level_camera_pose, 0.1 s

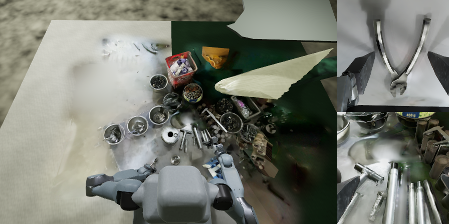R 357 1321 368, -26 56 79, 95 0 31, 101. L -136 1546 121, 12 97 23, -87 0 48, 67. Camera 1557, 1 91 41, 100 -1 0
R589830342474556579595500531101 L466886280512597523413500548067

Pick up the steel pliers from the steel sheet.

L465887279513597523413500549068
